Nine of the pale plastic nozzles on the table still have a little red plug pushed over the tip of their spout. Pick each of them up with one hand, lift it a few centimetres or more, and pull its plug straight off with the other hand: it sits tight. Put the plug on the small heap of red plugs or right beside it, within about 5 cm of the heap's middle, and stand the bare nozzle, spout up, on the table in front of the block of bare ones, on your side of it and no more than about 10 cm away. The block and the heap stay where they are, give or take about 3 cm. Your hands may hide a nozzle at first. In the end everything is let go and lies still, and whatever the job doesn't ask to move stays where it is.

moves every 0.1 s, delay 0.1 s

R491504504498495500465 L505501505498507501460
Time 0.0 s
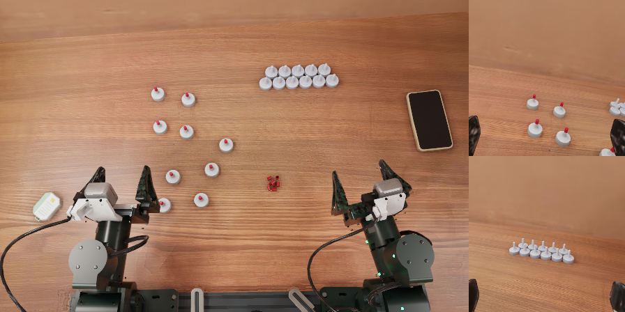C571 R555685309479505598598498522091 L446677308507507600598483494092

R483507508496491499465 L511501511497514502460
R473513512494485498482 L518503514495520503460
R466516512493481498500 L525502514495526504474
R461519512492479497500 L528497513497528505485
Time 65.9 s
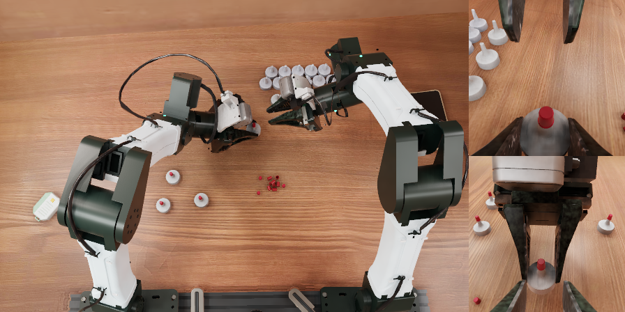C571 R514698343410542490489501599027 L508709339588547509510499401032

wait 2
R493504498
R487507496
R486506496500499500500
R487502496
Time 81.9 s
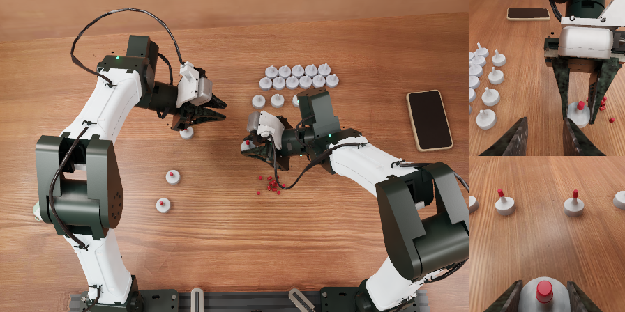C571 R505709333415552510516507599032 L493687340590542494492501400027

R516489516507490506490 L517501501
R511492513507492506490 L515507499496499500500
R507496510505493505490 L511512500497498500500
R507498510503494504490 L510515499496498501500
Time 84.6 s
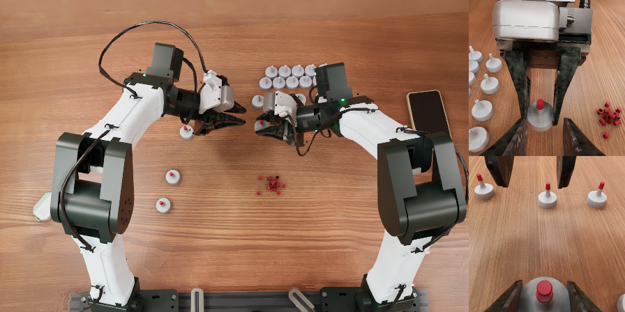C571 R509711343413549508508499600032 L502694339591541494493500400026

R498499494498498503490 L499507500
R498499494498498503490 L499507500
R498499494498498503490 L499507500
R498499494498498503490 L499507500
R498499494497498503490 L499507500
R498499494498498503490 L499506500
R498499495498499503490 L500505500
R498500495498499503490 L500503499
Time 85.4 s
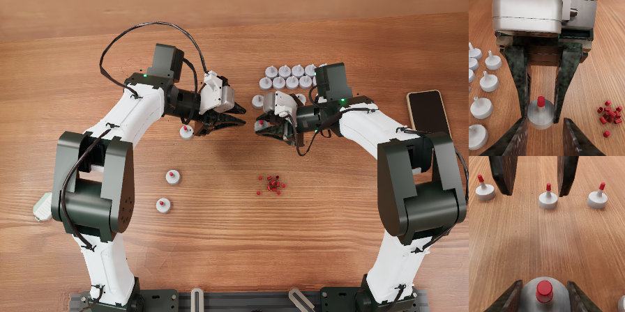C571 R509711343413549507508499600032 L502695339590542493493500400026

R498500495498499502490
R498500494497498502490
R499500494497498502490
R499500494498499502490
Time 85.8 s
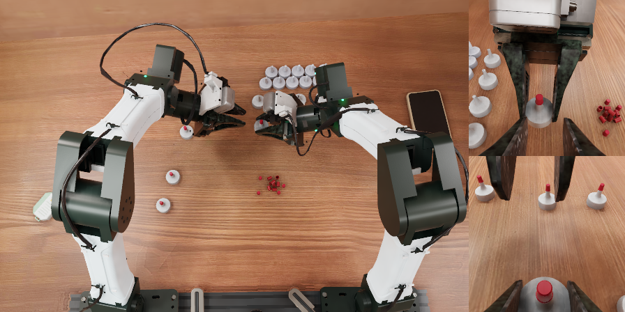C571 R509711342413549507508500600032 L501696339590542493493499400026

R498499496499499503490
R498499496499499502490
R499500494498498502490
R499500494498498502490
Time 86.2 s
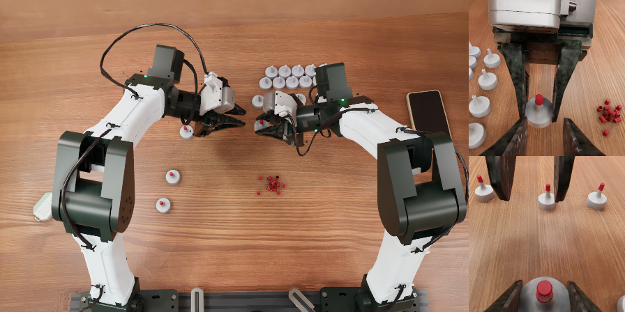C571 R509711343413549507508499600032 L501696339590542493493499400026

R499500494498498502490
R498500495498499502490
R499500495498499502490
R499500497499499501490 L508504502500498500500
R500501499499500500490 L515507503
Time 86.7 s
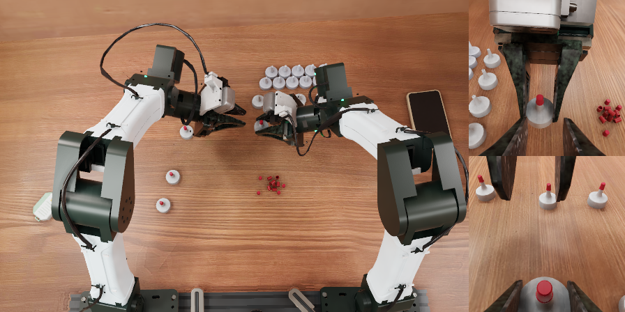C571 R509711343413549507508500600032 L502696340591542495493502400026

L514507500497497500500
L512507499495496501500
L509507500495495501500
L509505501496496501500
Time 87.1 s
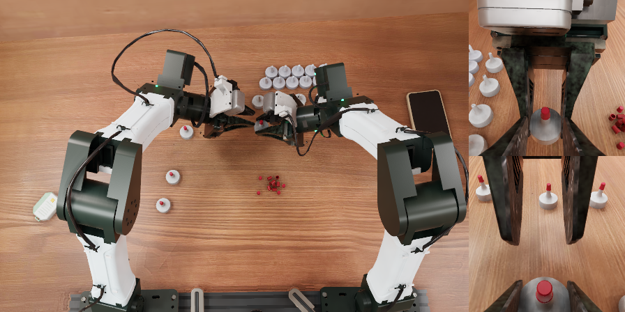C571 R509711343413549507508500600032 L508700340591542497496502400026

L508504500496496501500
L505502501497497501500
L504503500497497501500
L505503501
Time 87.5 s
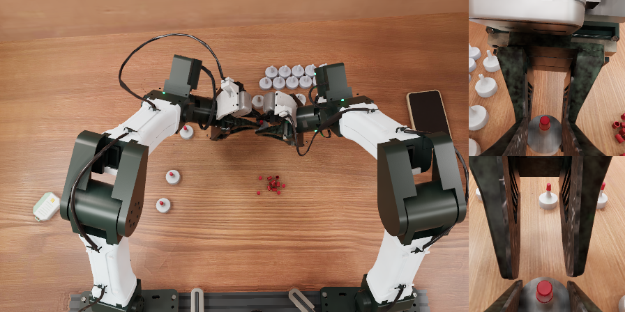C571 R509711343413549507508500600032 L510701340591542498498500400026

L506504500
L505504500499498500500
L503503500
L500503500498498501500
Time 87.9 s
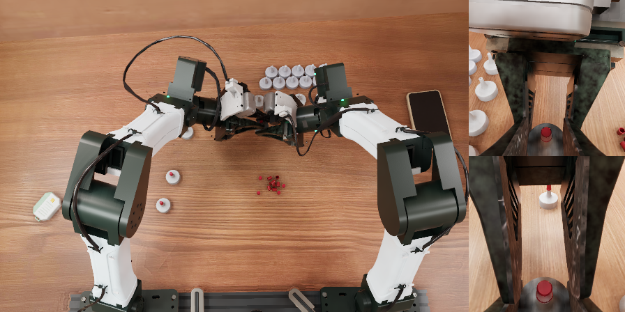C571 R509711342413549507508500600032 L512702340591542499499501400026

hold
hold
hold
hold
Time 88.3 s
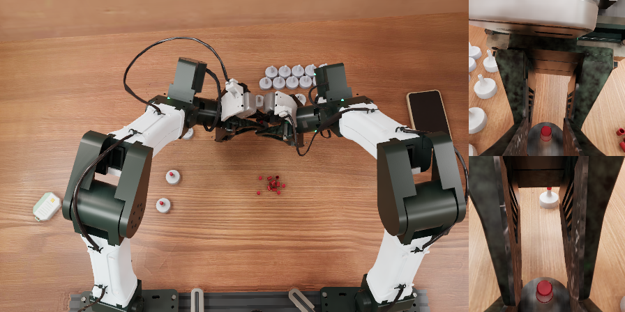C571 R509711342413549507508500600032 L512702340591542500500500400026

L500500500499500500474
L500500500499500500474
L500499500500500500493
L500500501500500500494
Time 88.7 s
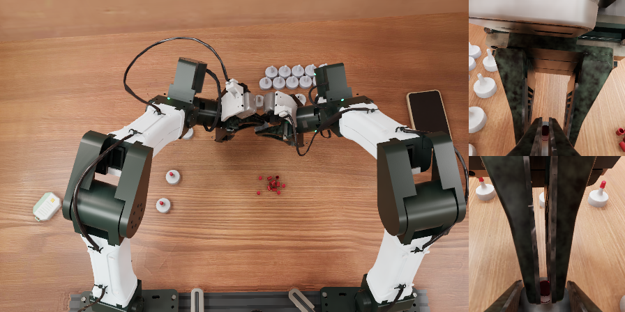C571 R509711342413549507508500600032 L512702340591542500500499400007

L500500501500500500494
L500500501500500500494
R502505500 L497488500
R505511500 L494476500
R508516500 L492461502
R511519501 L493445503505501498494
R515521503503501497490 L493430504508502495494
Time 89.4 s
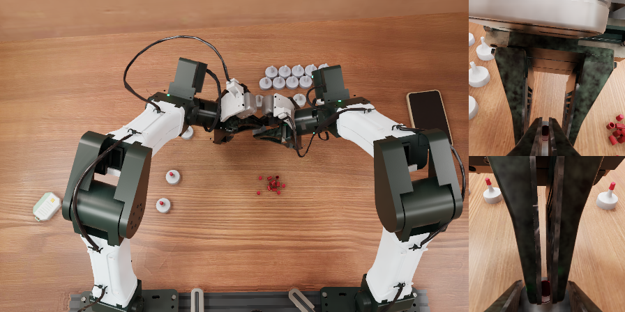C571 R507711340410544502504503600032 L510702338588548497502491400007

R519526504503503494490 L492419506510502493494
R521530507502505491490 L494424508512502491494
R523534508502507488490 L495430509513502489494
R528521509502506492490 L493454495511501492494
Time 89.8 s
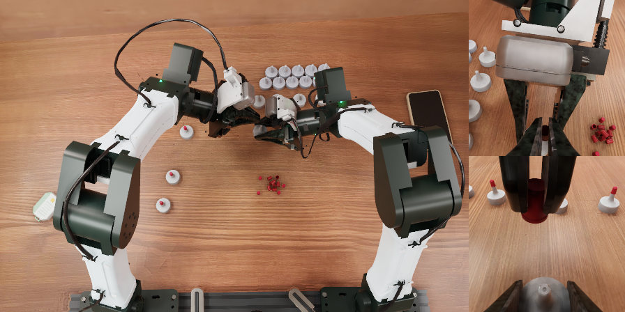C571 R511716342411546504506503600032 L508688339589546498501494400007

R533511511503505496490 L491474480506500496494
R540508514502505497490 L492489472505498498494
R544506519503505498490 L495498474505497499494
R542502522506504499490 L499510476503495501494
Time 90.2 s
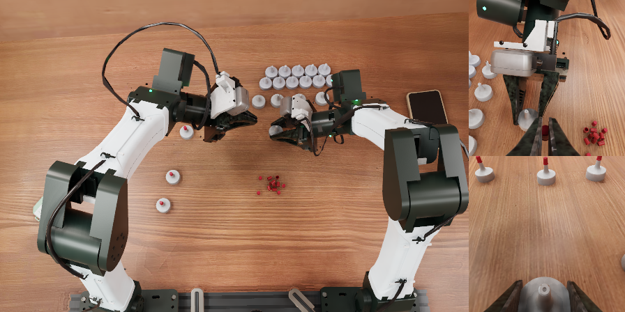C571 R523719344413549508513507599032 L506689331589545502503499400007

R541499522507504499490 L501518478500494503494
R541498520507504500490 L504521478499494504494
R541498519507504500490 L504520479500494504494
R541499519506504500490 L504520481501493504494
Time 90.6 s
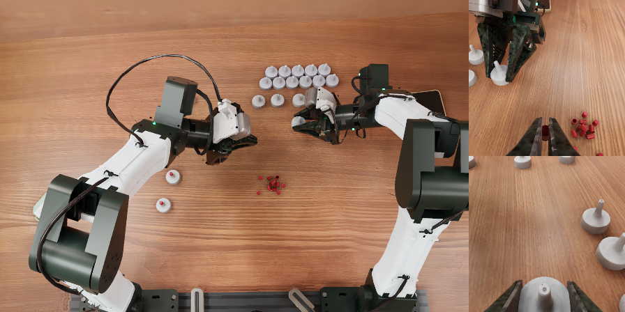C571 R535719349414549514519505598032 L508698324588548505506498400007

R541499519506504500490 L504520482500493503494
R541499519506504501490 L504521483500493504494
R542499519506504501490 L504522483500492504494
R542499519506504500490 L505524487500492504494
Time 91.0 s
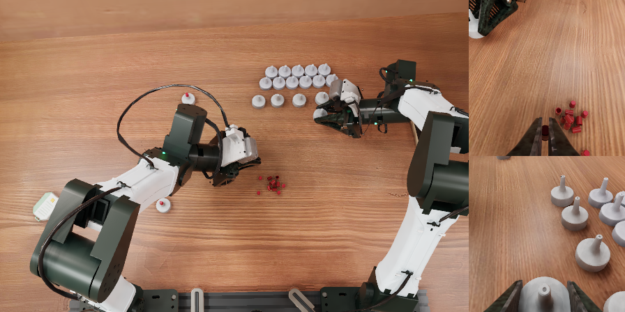C571 R548719354415548519525506597032 L510708316585551509511499401007

R541499519506504500490 L506526490499492504494
R534505522506504500490 L506528497499493504494
R528511525506504500490 L506532499497493504494
R513516524504502500490 L505528502498495503494
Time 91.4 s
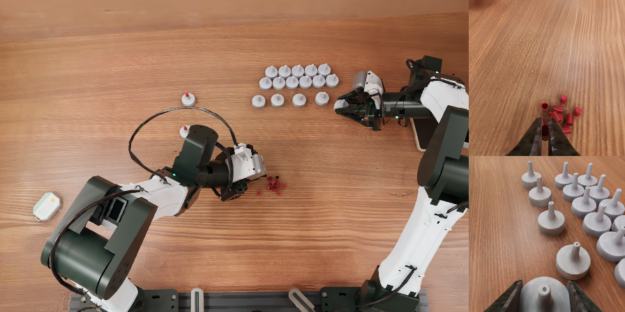C571 R560722362416548526531504595032 L513718313583554514516500401007

R501518523503501500490 L505522503498496502494
R496514520 L502512504499497501514
R492509517 L500505503500498501511
R494504511 L500499504501498500508
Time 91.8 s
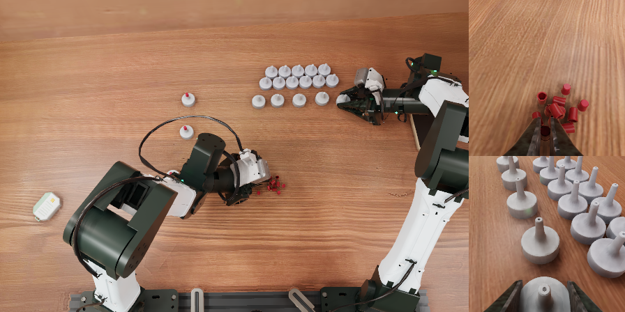C571 R560726367416548527532502595032 L514723313582556514518498402018

R498500507 L500499503
R500499505501501501514 L502484506505499498500
R501499505501500501512 L504470508508500496500
R501499504501500501508 L505466509509500495500
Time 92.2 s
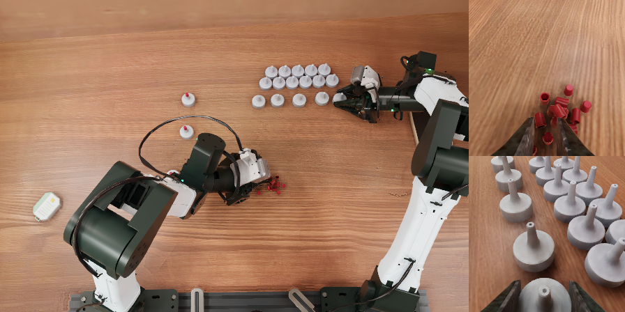C571 R559727368416548527532502595043 L514721314582555515519500402018

R501500503 L495460509508500496500
L483461507505499497500
R502486505505500499500 L477465513505500497500
R503471508508500498500 L474470520506500496500
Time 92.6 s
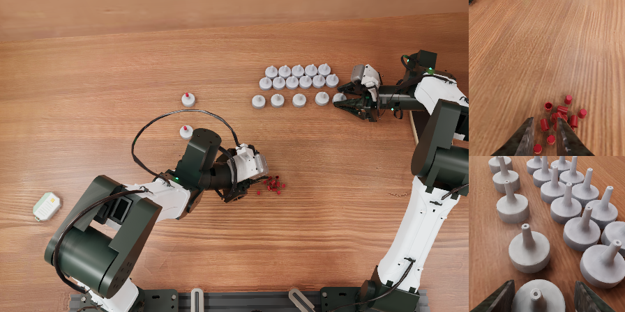C571 R559726368416547527532502595043 L509713316582554518522500402018

R503468508509500498500 L481479517506502497500
R504454510513500497500 L484478522507503496538
R505442511515501496500 L484477527508503495538
R504446510514501497500 L486478526508503495518
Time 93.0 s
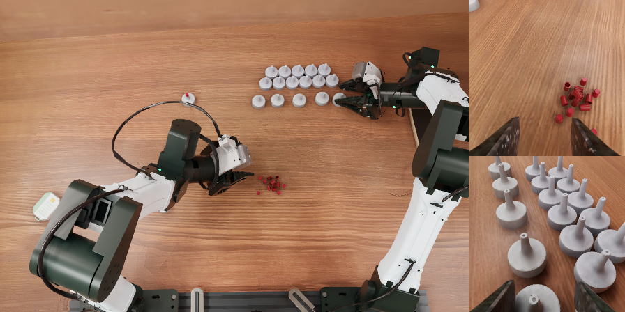C571 R560720370417547530532496595043 L503712320582554519523499403055

R508446504510499498500 L483483525507503496500
R511449499505497500500 L480488525505503497500
R511458501507497499500 L484488522505503497500
R509455502511495499500 L483487524506503496500
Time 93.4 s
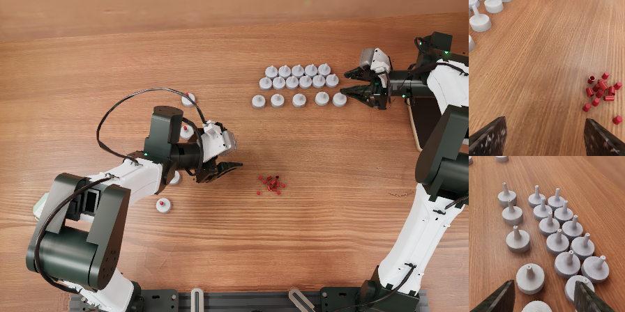C571 R560706369416547528529496595043 L496711327583553520524499403055

R508454494507494499500 L481487526506503496500
R508460498509494499500 L483488523506502497500
R497470496511494499500 L482487525507503497500
R485481488507493500500 L479487527506503497500
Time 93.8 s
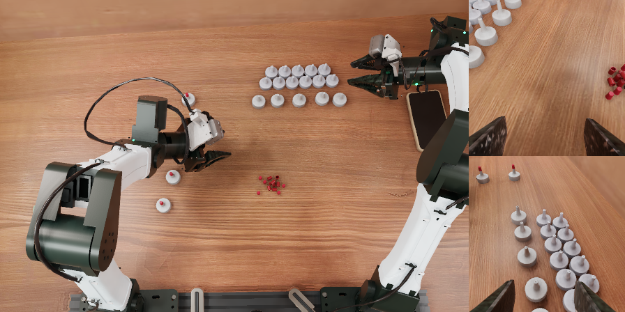C571 R560696368414546525525494597043 L491711332583552520524498403055

R475485480503492501500 L473487533506502496500
R466483476503491501500 L471487534507502496500
R462479475504490501500 L471486533507502496500
R463478475504491501500 L471486533508502497500
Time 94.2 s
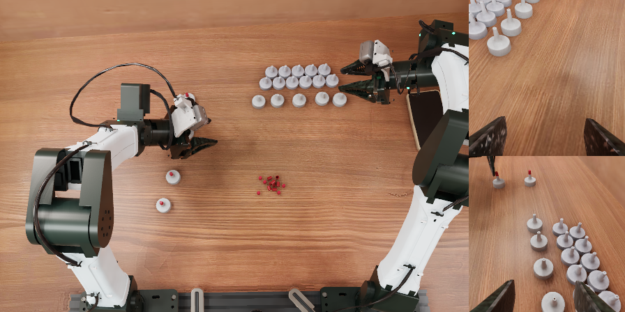C571 R549695361412545514515498599043 L480711342583552520526495404055

R465480476504492501500 L471486534508502497500
R465482476503492501500 L470487534508502497500
R465482476503492501500 L469488534508502497500
R465483476502492502500 L469488534509502497500
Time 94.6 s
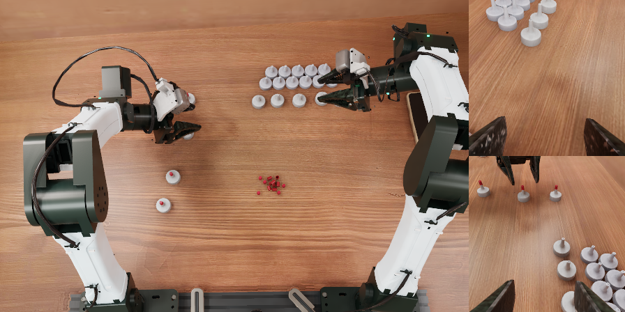C571 R537693353410544505505499600043 L471711351583552520527493404055

R465483476501493502484 L469488534509501497500
R465484476501493502484 L469489534509501497500
R466488477500493501491 L475494531508501497500
R469492480500494501500 L482499528508501497500
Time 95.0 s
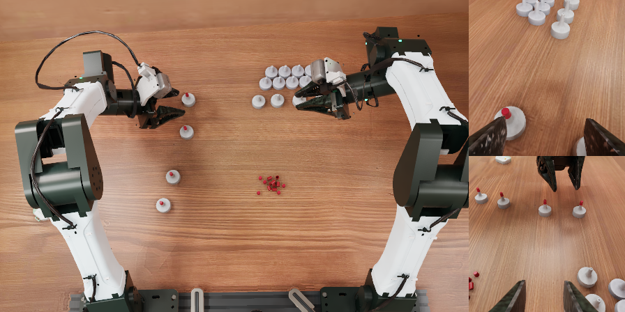C571 R524692346410543495495501600027 L462712360583550522528496404055

R478495486501496501500 L489499520506501497500
R484499489500497501500 L496499513505501497500
R489501492500498502500 L498497510505501497500
R490502494501498502500 L500497509504500497500
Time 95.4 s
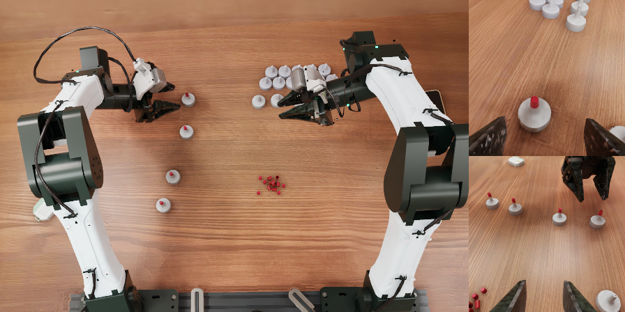C571 R519694344410543491491502600027 L462715362584550521527495404055

R491504494501497501500 L501497509505500497500
R493503495 L501495507504500497500
R494505496 L500495504501500496500
R495508497 L500496502501500496500
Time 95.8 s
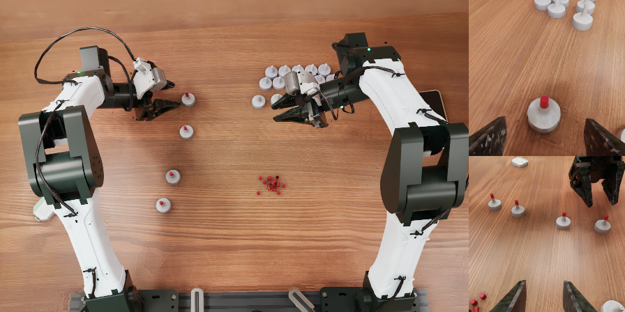C571 R516695343410543490489501599027 L461715364583550524528499404055

R496510497 L500495502501500496500
R495510496 L500495502501500497500
R495510496 L500495502501500497500
R497508496 L499495502501501497500
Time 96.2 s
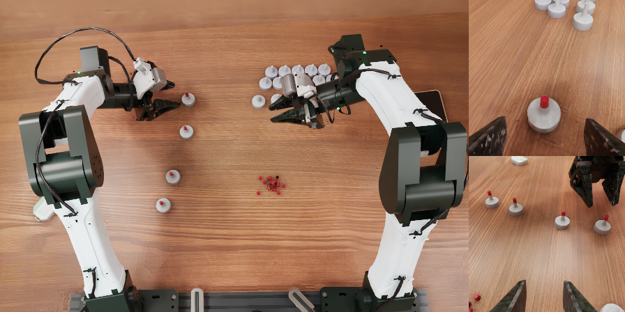C571 R515697343410543490489499599027 L461716364584550524528499404055

R498506496 L499495502501501497500
R499504497 L499494503502501497500
R499504497 L499492504503501497500
R499504497 L499492504503501497500
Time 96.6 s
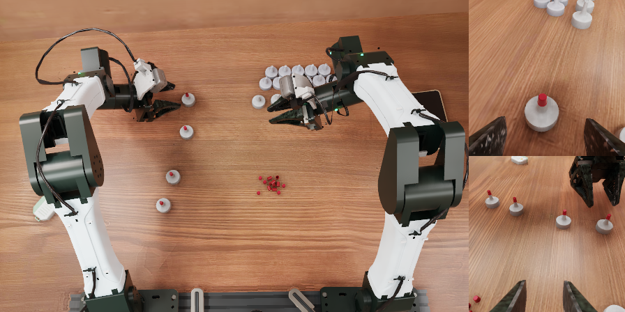C571 R515697343410543490489500599027 L461716364584550523528497404055

R499504497 L500492504503501497500
R499504497 L500492505504501497500
R499504497 L499492504503501497500
R500502498 L499492503503500497500
L499492504503501497500
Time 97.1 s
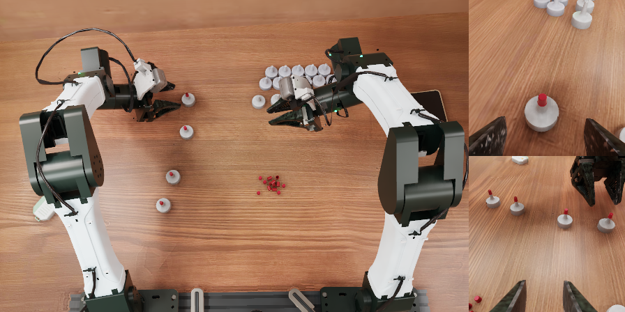C571 R515698342410543489489501599027 L461716364584550523528498404055

L500492503502501497500
L500492503502501497500
L499492504503501497500
L504502506503500497500
L510512508503501497500
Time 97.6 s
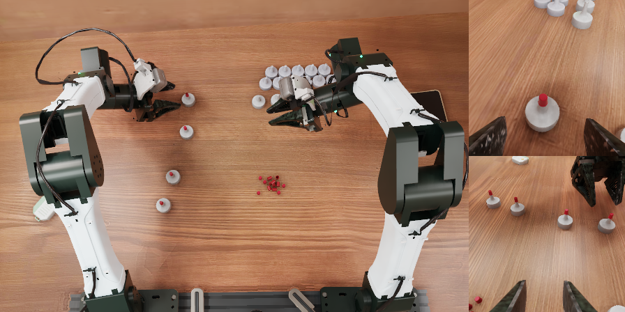C571 R514698342410543489489501599027 L461716365584550524528499404055

L516522505500501497500
L520530501497501496500
L517527500497500496500
L513522499496499497500
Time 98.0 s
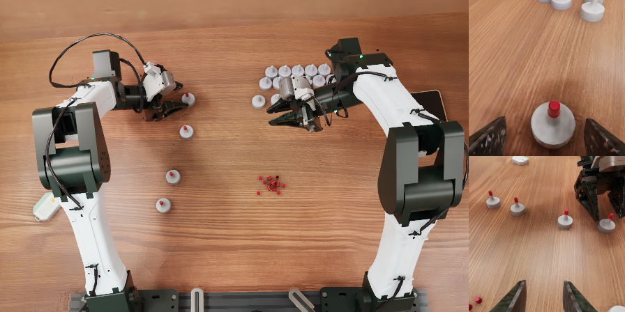C571 R514698342410543489489501599027 L466725367584548525527503404055

L507511499496499497465
L503507498497499498465
L501507497497500499483
L501507497497500499490
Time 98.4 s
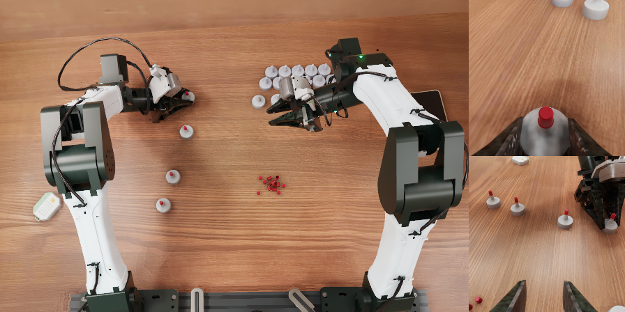C571 R514698342410543489489501599027 L468726368585547525527502404031

L500507497497500499490
L500507497497500499490
L503495495
L505483494
L510468491498501499490
L514453489499502500490
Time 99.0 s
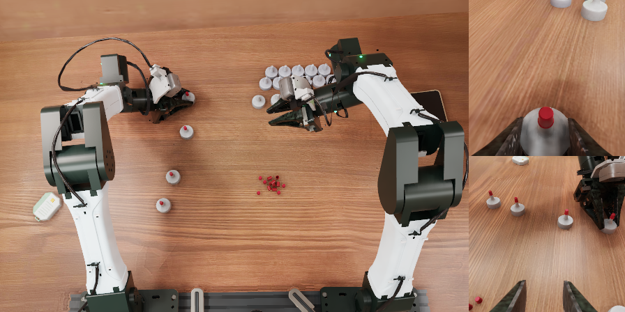C571 R514698342410543489489501599027 L469725365585547522527496404031

L520447489503504500490
L522446489506504500490
L525458484506504500490
L528469479504504500490
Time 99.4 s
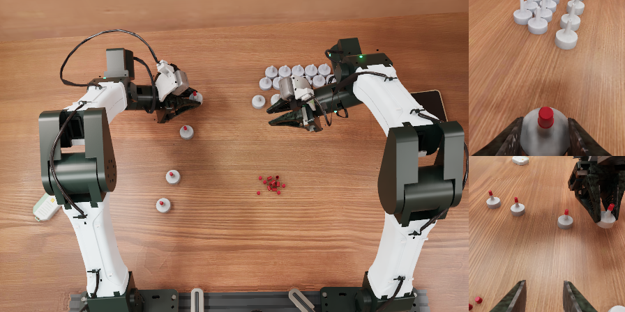C571 R514698342410543489489501599027 L477714359586548518522496403031

L529476479503503500490
L529477479503503500490
L528477479502503499490
L528476479503503499490
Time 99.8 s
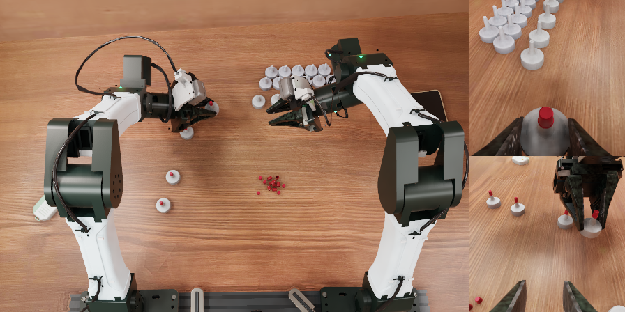C571 R514698342410543489489501599027 L486712352587548514518497402031

L528477479503503499490
L528477479502503499490
L528479480502502499490
L526481483503502499490
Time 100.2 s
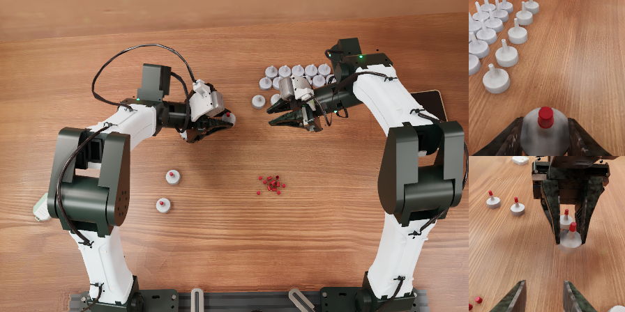C571 R514698342410543489489501599027 L496710344587548510513497401031

L519483487
L515486493502500500490
L513488496
L513489498503500499490
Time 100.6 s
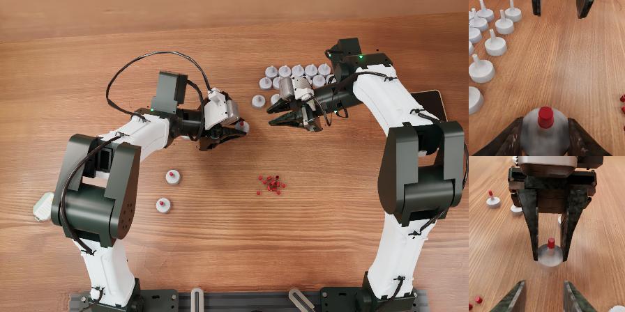C571 R514698342410543489489501599027 L503710339587548508511497401031

L511489498
L507487500
L506490501
L506492502
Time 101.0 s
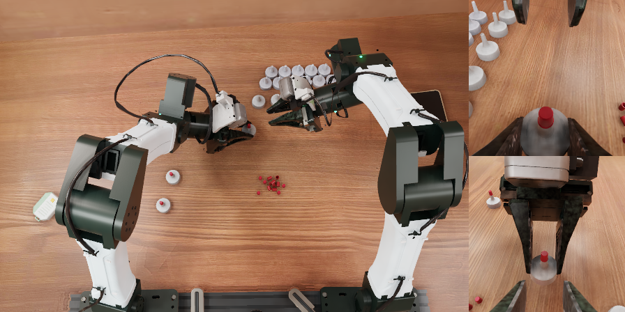C571 R514698342410543489489501599027 L506710338587548508511497401031

L506493502
L506496502
L505497502
L503498501
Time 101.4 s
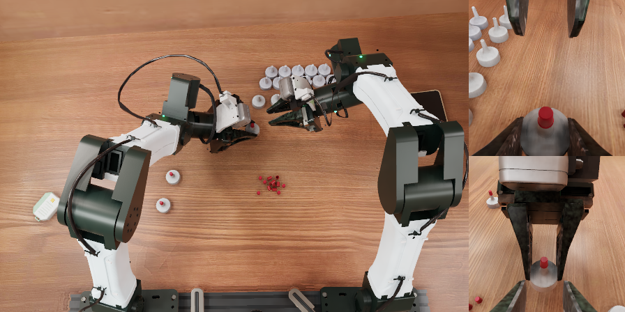C571 R514698342410543489489501599027 L508710339588547509511499401031

L501498501
hold
L500498501
hold
